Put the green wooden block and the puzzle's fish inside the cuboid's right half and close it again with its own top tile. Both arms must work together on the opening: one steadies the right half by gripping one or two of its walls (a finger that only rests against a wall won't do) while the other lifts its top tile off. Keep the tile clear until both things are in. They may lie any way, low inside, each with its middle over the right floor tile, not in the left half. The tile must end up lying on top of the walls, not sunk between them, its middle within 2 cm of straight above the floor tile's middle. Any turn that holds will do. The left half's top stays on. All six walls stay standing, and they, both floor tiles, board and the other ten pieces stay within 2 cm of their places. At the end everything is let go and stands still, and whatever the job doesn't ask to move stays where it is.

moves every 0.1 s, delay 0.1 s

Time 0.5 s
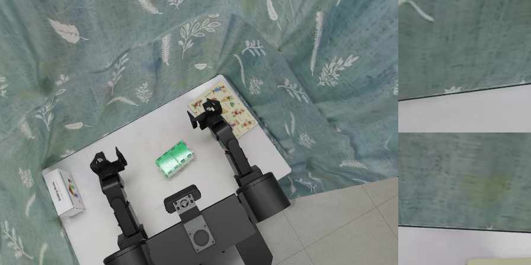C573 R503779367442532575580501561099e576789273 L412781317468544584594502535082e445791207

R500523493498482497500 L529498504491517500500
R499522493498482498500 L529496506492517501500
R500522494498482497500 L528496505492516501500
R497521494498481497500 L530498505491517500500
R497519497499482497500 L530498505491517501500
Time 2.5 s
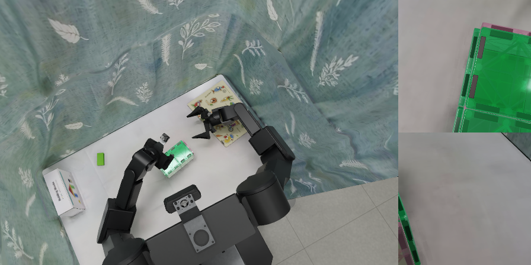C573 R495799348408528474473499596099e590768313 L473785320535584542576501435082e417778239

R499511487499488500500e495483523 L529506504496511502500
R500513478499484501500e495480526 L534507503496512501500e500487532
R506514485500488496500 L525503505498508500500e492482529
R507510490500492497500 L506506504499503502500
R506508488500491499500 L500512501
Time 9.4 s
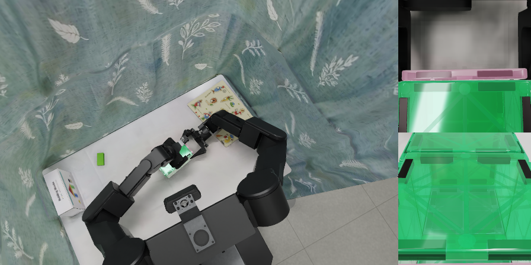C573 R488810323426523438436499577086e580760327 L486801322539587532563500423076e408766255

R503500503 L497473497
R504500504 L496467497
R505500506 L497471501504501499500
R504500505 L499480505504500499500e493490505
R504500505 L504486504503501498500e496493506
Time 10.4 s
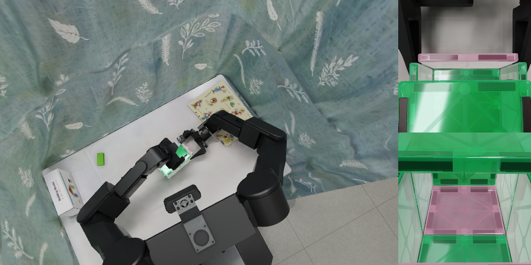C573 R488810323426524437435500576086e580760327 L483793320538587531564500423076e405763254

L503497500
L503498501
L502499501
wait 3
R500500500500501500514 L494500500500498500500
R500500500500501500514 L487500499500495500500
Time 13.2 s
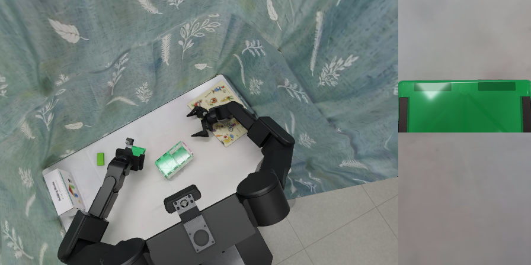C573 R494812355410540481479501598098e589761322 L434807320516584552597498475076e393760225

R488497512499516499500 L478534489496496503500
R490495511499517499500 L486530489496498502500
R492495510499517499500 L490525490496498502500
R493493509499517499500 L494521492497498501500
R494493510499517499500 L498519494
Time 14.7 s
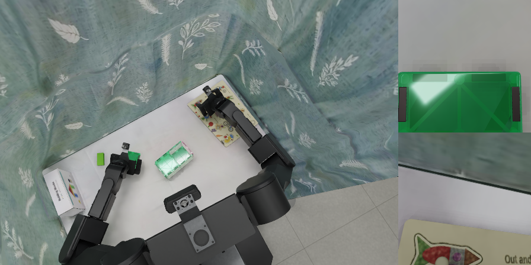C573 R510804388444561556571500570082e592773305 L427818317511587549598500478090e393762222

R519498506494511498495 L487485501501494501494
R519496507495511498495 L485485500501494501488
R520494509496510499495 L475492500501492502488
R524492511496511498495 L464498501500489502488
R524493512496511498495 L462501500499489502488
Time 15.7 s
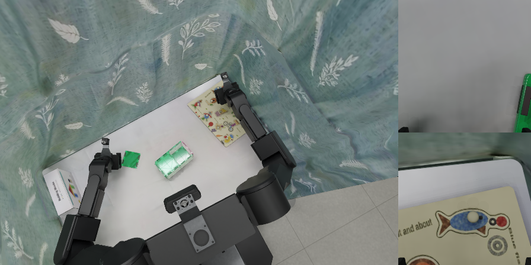C573 R533800398472573563591500540064e593772306 L406813319500590544600500500060e390758222

R504512502498502499495 L462493503496494501500
R503511501498502500495 L469493502497495500500
R499513500498501500495 L476499500498496500500
R498515499498500500495 L478502501499496501500
R497515498498500500495 L482504499499496501500
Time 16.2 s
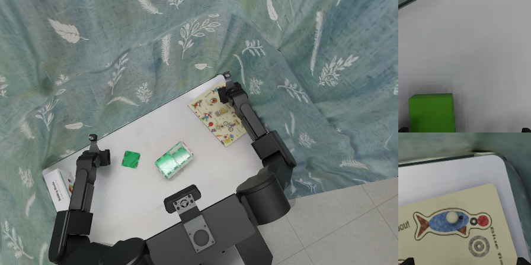C573 R536804400475574563593499538054e593771306 L395812320499593538600499505060e388754225

R496513497498500501495 L486503500500497500500e502503500
R495510497499500501495 L491503501
R495509496498500501495 L493505501
R494509495498500501495 L497509499
R494508495498500501495 L499509500
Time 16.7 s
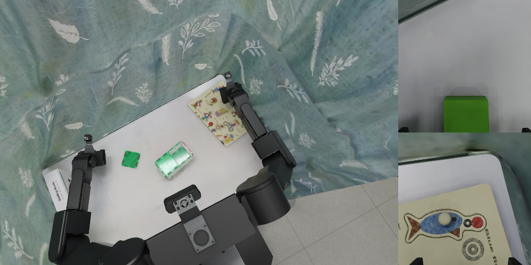C573 R537805401475573564593499537045e593771306 L390813320496592538600501508060e388754225

R494508494498500500495 L501507499
R494508495498500500495 L503506500
R495505496498500501495 L504504500
R498504497498500500495 L504504500
R500502499 L504504500
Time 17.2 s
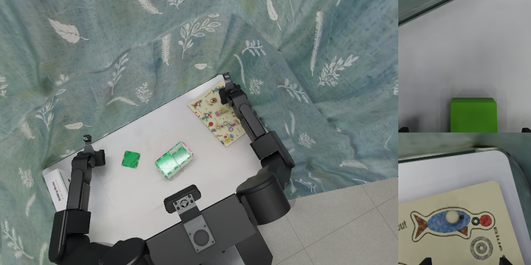C573 R535806400475574563593500537035e592772306 L389814320496592538600501508060e388754225

L504504500
L503504500
L500502499
hold
hold
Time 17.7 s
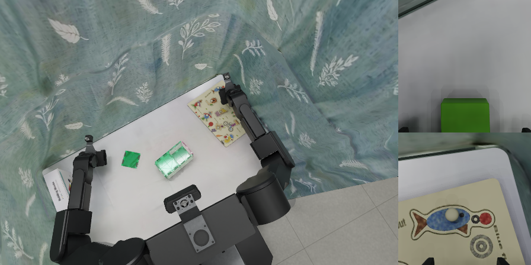C573 R535807400475574563593500537034e591772306 L390815320497593538600500508060e389755225

hold
R495503505 L499505497
R491507511 L500510494
R486509519 L500514493
R486508522 L500513496
R489507519 L500510499
R494511513 L502506500
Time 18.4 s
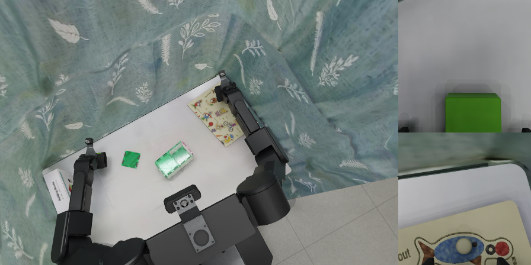C573 R530811406475574562593500537034e586772311 L389819319496592538600500509060e389756224

R496511509 L503503500
R498509506 L503502500
R498507505 L503502500
R499505504 L503502500
R500504503 L502501500
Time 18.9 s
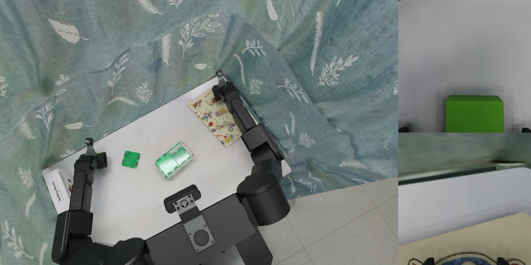C573 R529817408475575562593500537034e582772313 L389820319496592538600500509060e389756225

R500502503 L502502500
R499502502 L502501500
R499503503
R498503503
R499502502
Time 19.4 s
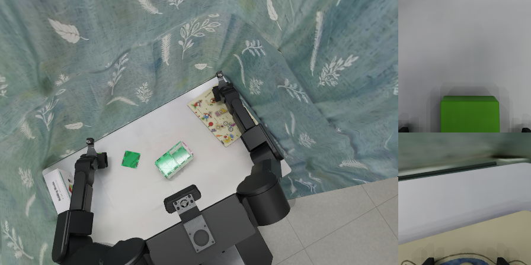C573 R529819409475574562593500537034e581772313 L390820319497593538600500509060e389756225

R499502500
R499502500500500500494 L500500500500501500494
R500502500500500500494 L500500500500501500494
R500502500500500500488 L499499500500500501488
R499502500500500500488 L498499500500500501488
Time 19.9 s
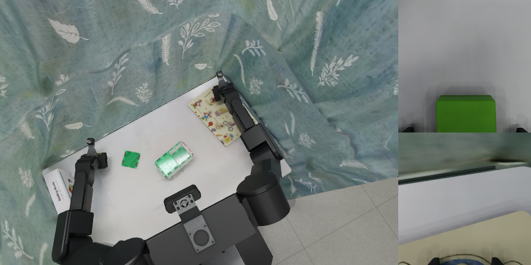C573 R529819409475574563593500537026e581772314 L390821319497593538600500508052e390756225

R499502499500500500488 L500499500500500500488
R500502499500500500490 L499499500500500500488
R500502499500500500491 L500499501500500500488
R501501500500500499493 L499499500500500500488
R502500501500500499494 L499499501500500500488
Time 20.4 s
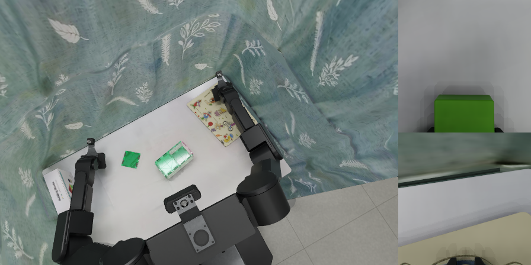C573 R528819409474573563593500537009e581772314 L390821319497593537600500508030e390756225

R502501500500500500495 L499499500500500500489
R502501500499500500495 L500499500500500500494
R502501500499500500504 L499500500500500500494
R502501500 L500499500500500500494
R502500501 L499500499500499500504
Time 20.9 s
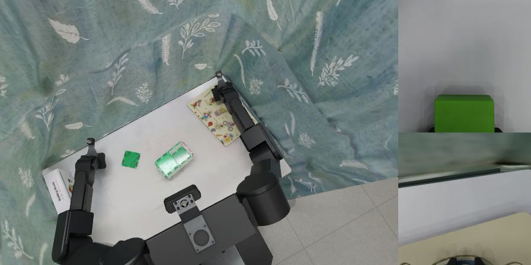C573 R528819410475574563593500538009e581772314 L390821319497593537600500508029e389756225

hold
R502500500
R502500500
hold
R500496500502500500500 L499492500
R501491501 L499485500
R500488500503499500500 L506473502501503500500
R500485500505498500500 L510463503501505501500
R501486501505498500500 L503466504502503502500
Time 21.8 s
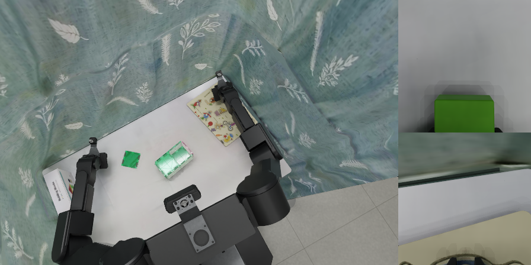C573 R528819409475574562593500538009e581772314 L394817318499594535600499505029e389756225

R501483501504499501500 L510470507502506501500
R500480502503499501500 L521475504499510501500
R499477502503499500500 L528473505499513501500
R499481502504499501500 L519481504501509501500
R495475500504497501500 L520484504501508501500
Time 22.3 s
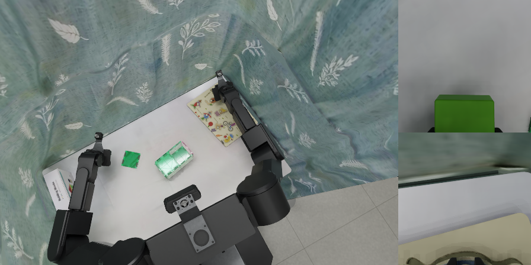C573 R528816409474574563592499539009e582772313 L403805319503594533600500492029e387753226

R493471495502496500500 L527485502498511501500
R491465495502496500500 L534481506499514501500
R483469488501493499500 L535480507500514501500
R476473481500490498500 L542483507499514500500
R471475478499489497500 L545485507499514499500e499491525
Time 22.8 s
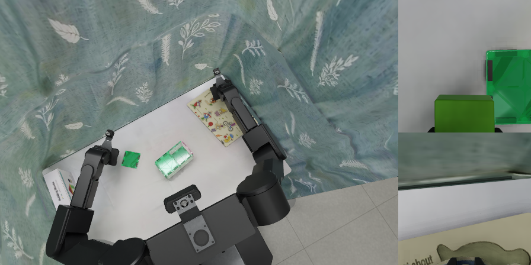C573 R524808404473577558590499544009e584771314 L414799319506596527597502474029e387751230

R479480486501492499500 L531488507501510499500e495486519
R478481487501492500500 L525489505500509502500
R476483480499491498500 L530491502498509502500
R468480476499488498500 L543490504499512500500
R475479485501491500500 L535490506501509499500e500488524
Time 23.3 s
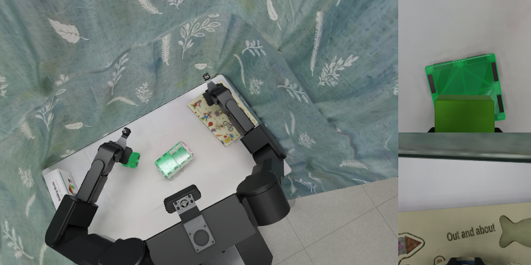C573 R516806394471584547582497557009e583771314 L429795320509597522591501458029e387748239

R473478487501492501500 L531491505501508500500e498483525
R469480481499490500500 L530491502499510503500
R461479475499488500500 L537493501498510502500
R469480483500491502500 L534495503500508500500
R471480485501492502500 L533494504501508500500e505486528
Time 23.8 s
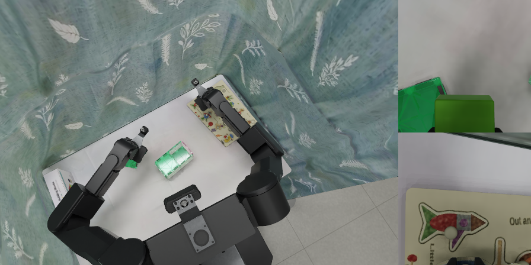C573 R506803384470588536574497568009e580770317 L445793320512598518584500446029e389745250

R474482483499491499500 L532495502500507502500e505481531
R466480478499489500500 L535493502499510503500
R471480485501492502500 L533495502500508500500
R477482488501494503500e496492511 L533497501500507500500
R482485488500494501500e499489513 L532498501499507502500e513484531
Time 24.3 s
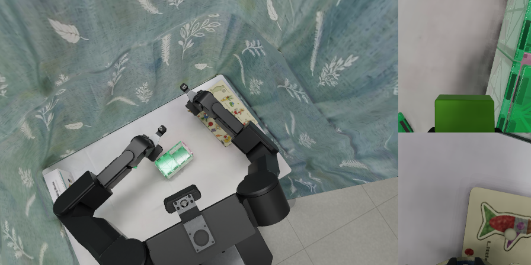C573 R496800376469591526565500576009e576770319 L460791321512598515578500437029e394742263

R485484490502493499500 L542497502499509501500e518480540
R490484496503496501500 L529494503501508502500
R492486498503497502500 L525497501500506501500
R494488499503498502500e505488510 L524501499499505502500e515486524
R494487500503499502500e506486512 L528499501499505501500e517481529
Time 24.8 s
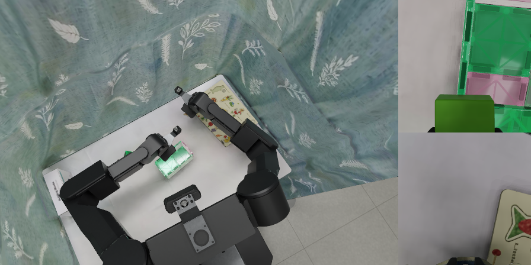C573 R492800372469592522561502579009e575768322 L473791321512599511571499430029e400738274

R499486504504498501500 L523495503500507502500
R497487502503498502500 L516498503500504501500
R497491501502500502500 L507502502e507484514
R497494501e506488510 L508503502e507480515
R499497501e507485512 L504502504501502503500
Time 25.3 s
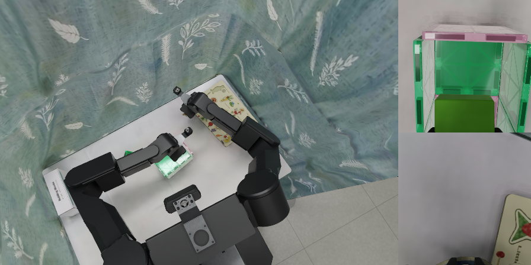C573 R491797372467592523560501580009e576765325 L482791320513599509567498426029e406732283

R504499502502498498500 L508504502
R502502499 L508505501500502501500
R499503497 L508505501e509487512
R498502497 L508505501499502500500e510484514
R499502498e504488509 L503501503500503503500
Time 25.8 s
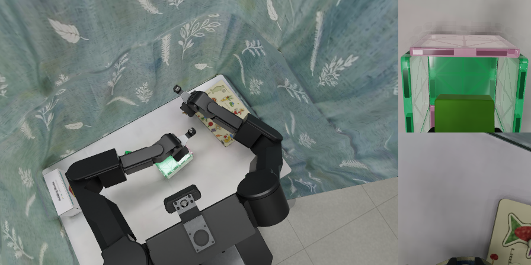C573 R491796373467591525559499580009e577762327 L486793320512599508565498424029e409728287

Re505489508 L501500505
R504497504 L501501501
R500497503 L501500502
R499499500 L501500502
R499499500 L501500502
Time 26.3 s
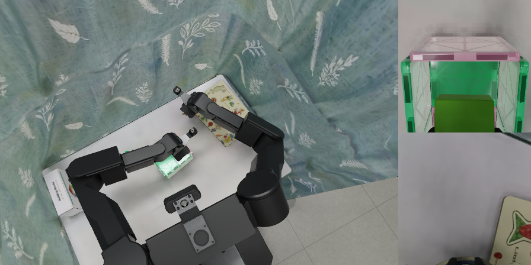C573 R491797372468592524559499581009e578760329 L486793321511599508565499424029e410726289

L501499502
hold
hold
hold
hold
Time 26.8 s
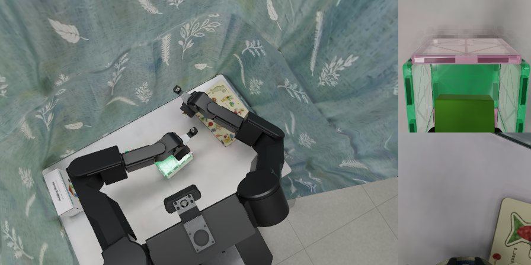C573 R491796373467591525559500580009e579759329 L486793322511599509564500423029e411726289

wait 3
L500507499
L501513499
L501522498
L502527497
Re502491507 L501532494
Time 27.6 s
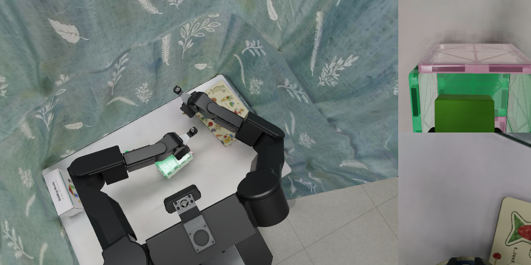C573 R491796372467591524559500580009e579759329 L486797323510599510564501424029e412727290

Re502489508 L500531495
R502499502 L501529497
L502529496
R498501499 L502519495
R499502499 L501510495
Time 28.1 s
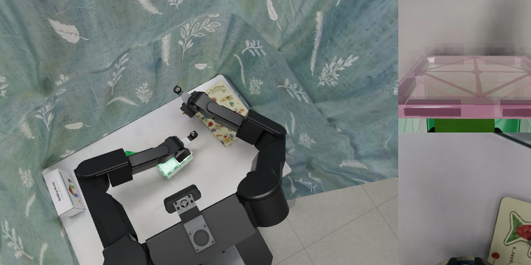C573 R491796373467591525559499581009e579757331 L486810323510599510565501424029e414733289

L501503497500500499514
L501503497500500499507
L501503496
L501503496
L501503496
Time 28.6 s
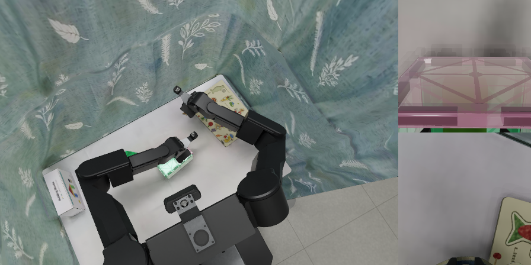C573 R491796372467591524559500581009e579757331 L486811322510599510565501424036e415734289

L500501497
hold
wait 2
L501492500
L501485500
Re501492505 L501471501
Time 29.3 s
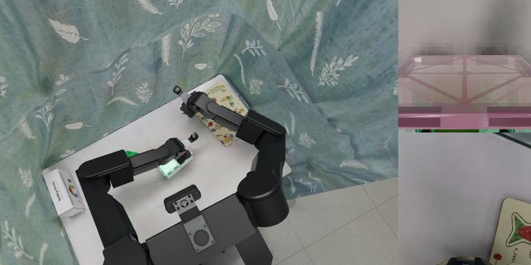C573 R491796372467591524559500581009e579756331 L487811321510599508564500423036e414734289

Re502491506 L500460503
R503499502 L498468507
L487473505504496498540
L476473501504491498540
L477475501503493498540
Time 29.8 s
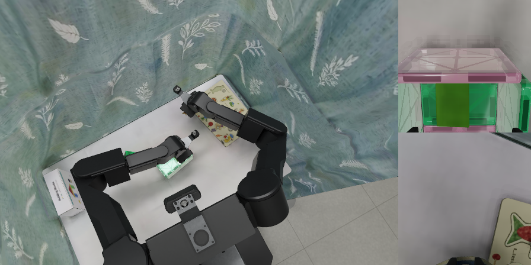C573 R491796373467591524559500581009e580754333 L487799320512599511566500425059e411730288

R498500493499499500500 L474483502505492498531
R498499486499496499500e502492505 L468491501507488496519e473496476
R497499485500496499500e503491505 L467496498505489497507
R498496479500493498500 L463498498505488498500
R494494470499490498500 L468496499507487496500
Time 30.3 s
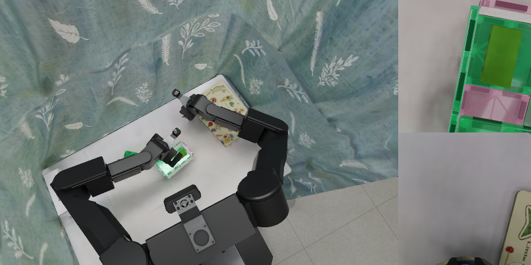C573 R490796368468592522556500583009e580753334 L472793321513597522578503438099e398727278

R494495471500491498500 L473498494504489496500
R493497469500490498500 L469500496504489497500
R494498465499489497500e498493505 L473497499506490497500
R493498460498488497500e497492507 L470498497505489497500
R496495473499491498500 L478499497503492498500e488506476
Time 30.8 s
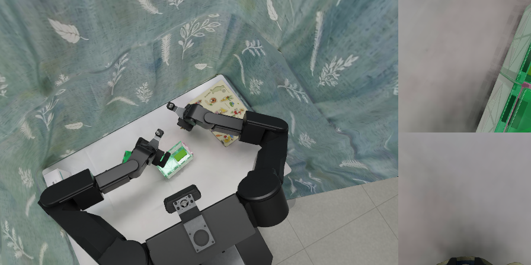C573 R487795353469594515542499591009e580752335 L459793321514593534588503453099e390729266

R496494475500492499500 L477500497503492497500e489508474
R496496468499490497500 L475501498505490496500
R493496461499488497500e490491510 L463503496505487497500
R492495473499491499500e490487512 L473503497502491498500
R492494473499490499500 L475507497502493498500
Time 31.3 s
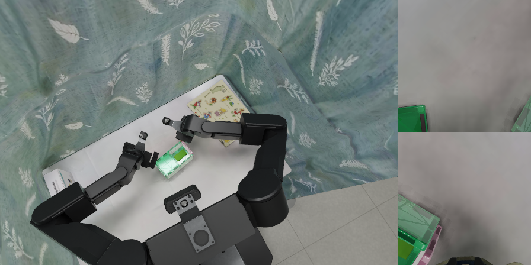C573 R486794338473596509527499596009e577750337 L447794320513589543595502468099e384732253

R493497469499491498500 L471512500504492498500
R492497461498489498500 L458520495502489499500
R489496469499491500500e482489511 L464516496500491500500
R491500478499493500500e484485513 L472519499499495500500
R496503487500494499500 L479522502
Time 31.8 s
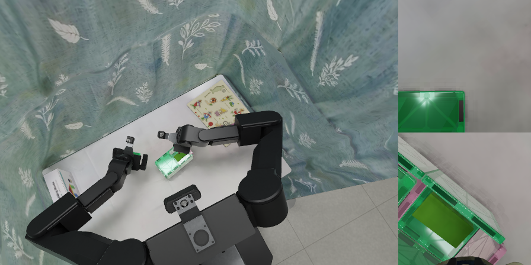C573 R484793326475597504515500599009e572747340 L436800319511586549597500477099e381734243

R497506486499496499500 L474527498499497501500
R497506485499496499500e489493506 L475521497498496501500e500507488
R495503488499497500500e489489508 L480518497498497501500e500507491
R497498494 L485514500
R496497496 L485512500500497502500
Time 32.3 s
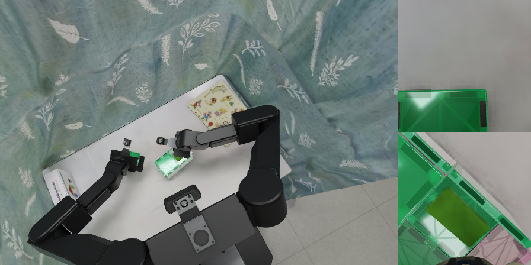C573 R484795323477597503510499599009e569742343 L431810319513586549597499477099e381737240

R496498495 L487511500
R496498495e492488507 L491510499
R496499495e491486508 L493509500
R498497499 L495508500
R499501497 L496509500
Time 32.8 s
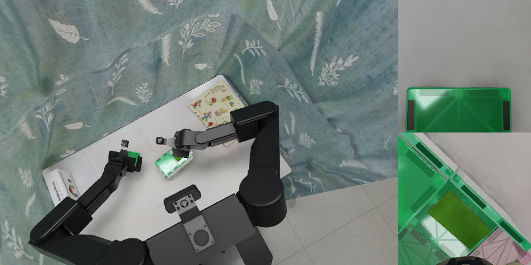C573 R483795322476597503509499600009e567739345 L427813319510586550598500480099e382738240

R499501498 L496510499
Re496490505 L496507499
Re496491505 L498505499
L499503500
L500503500
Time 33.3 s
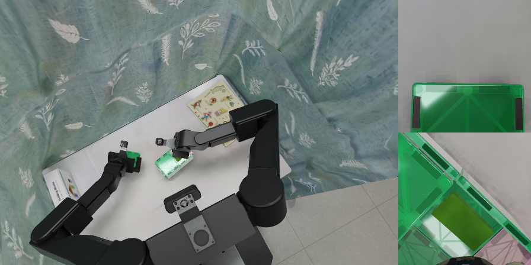C573 R482795321476597502509500600009e566738346 L426815319510586550598500480099e382739239

L500503500
L500503500
L500502500
hold
L502501501
hold
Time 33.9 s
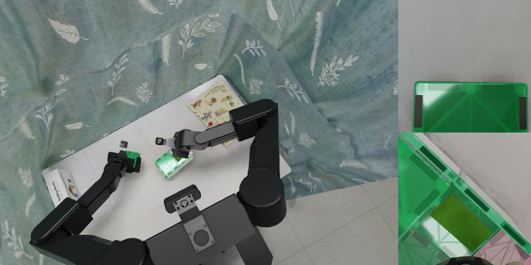C573 R482795322476597502509500600009e566737346 L426816319509586550598501481099e382739240

hold
hold
hold
R498504498500499500507 L499505498500501500500
R497509496 L500510496
R498517497 L499513496
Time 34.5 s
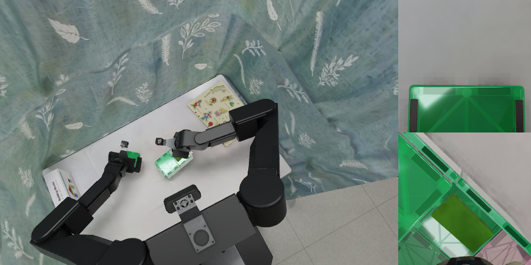C573 R482795321475597502509500600009e566737346 L426817319510586550598501480099e382739240

R499524498 L500512497
R503521501 L501505500
R504522500 L501504501
R501520501e498505498 L501505501
R503522500e498506497 L501506500
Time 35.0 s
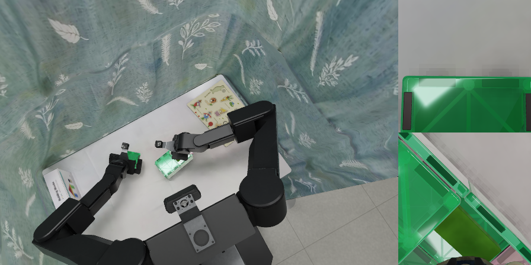C573 R480801320474596502507499600009e564739346 L426821318510586550598501480099e383741240

R504516501 L501504499
R502514501 L501504499
R502515500 L501504499
R503516499 L501504499
R503516500 L501504499
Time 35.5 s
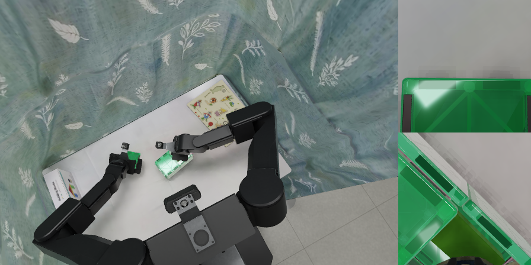C573 R481805320474597502507500600009e564741345 L426821318510586550598501480099e383741240

R502515501 L501504499
R503515500 L501504499
R503512499 L501504499
R503509500 L501504499
R502507500500500499514 L501504499499501500495
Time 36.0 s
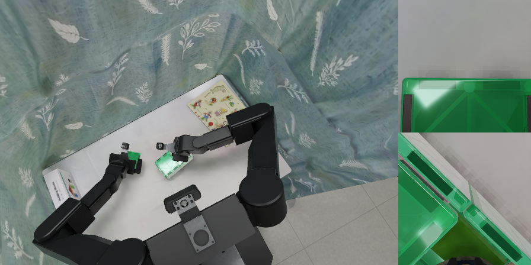C573 R481808320474597502507500600009e563742345 L426821318510586550598501480099e383741240

R502507501500500499512 L501504499499501500495
R502507501500500499507 L500504499499500500495
R503507501 L499504499499500500495
R502505500 L500504499499500500495
R501503499 L498503499499499500495
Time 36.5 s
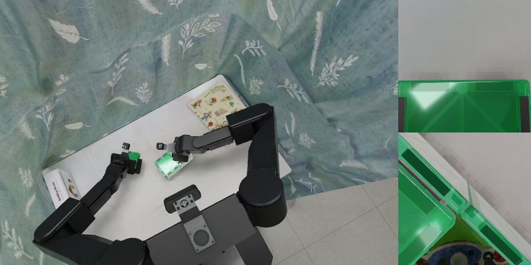C573 R481809320475597502507500600020e563742345 L427821318511586550598500478091e383741240

L498503498499499500495
L499503498499500500495
L499503498499500500495
L499503498499499500495
L499503498499499500495
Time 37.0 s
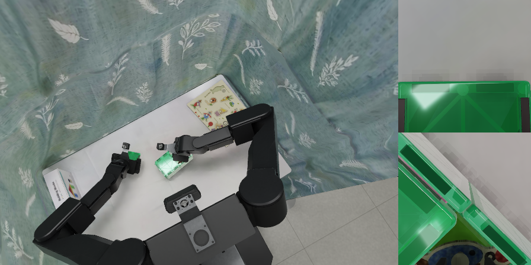C573 R481810320475597502507500600020e563743344 L427821319511586550598500478083e383741240

L499503498499500500495
L499503498499500500495
L499503498499500500495
L499503498499500500495
L498502498499499500495
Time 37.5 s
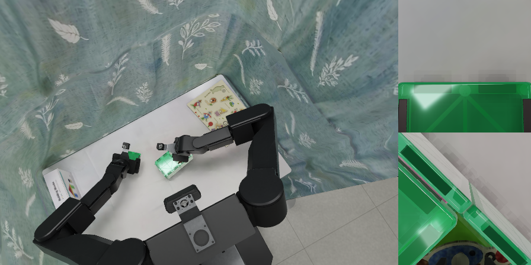C573 R481810320475597502507500600020e563743344 L427821319511586550598500478077e383741240

L498502498499499500495
L499502498499500500507
L499502498
L499502498
L498502498
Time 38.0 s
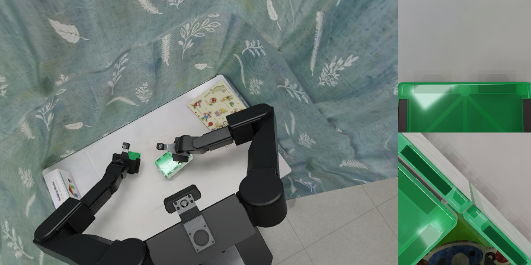C573 R481810320475597502507500600020e563742344 L427821319511586550598500478076e383741240

L498502498
L498502498
L498502498
L498502498
L498502498
L498502498
L498502498
L498502498
L498502498
R500494501 L498502498500500501504
R500488500 L498502498
R499474501 L503496498
R499464500 L507490498
R495453511501500503500 L516476500
R496451521501500503500 L525463503
